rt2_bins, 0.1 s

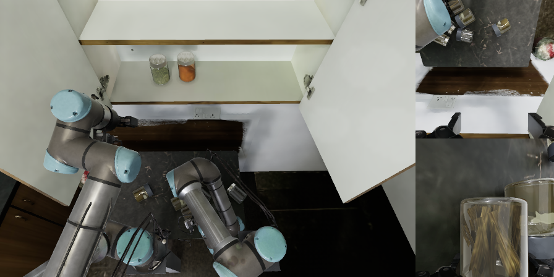R 271 59 40, 54 25 -81, 73 34 59, 79. L 377 299 782, 47 -1 -88, 0 100 -1, 87. Camera -111 -2 1432, 55 -2 -84, -2 -100 1

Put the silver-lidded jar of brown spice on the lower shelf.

0 127 127 145 127 127 128 143 128 128 128 128 128 128 1
